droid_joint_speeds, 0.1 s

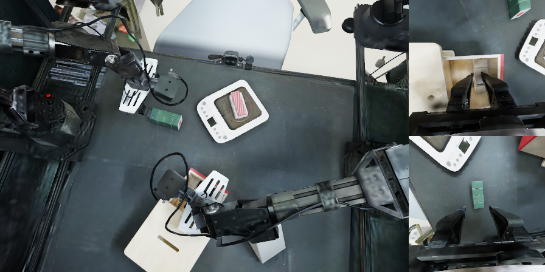R joints 22 -13 44 -12 46 41, -87 -187 96, 5 26 -96, 98 -18 0, 56. L joints 23 33 -11 -22 64 52, 131 -27 61, -27 -22 -94, -90 39 17, 16. Camera 178 -6 745, -29 -4 -96, -16 99 0

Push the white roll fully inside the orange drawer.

[0.00, 0.00, 0.00, 0.00, 0.00, 0.00, 0.14, 0.01, 0.01, -0.02, 0.00, 0.01, 0.00, 0.75]
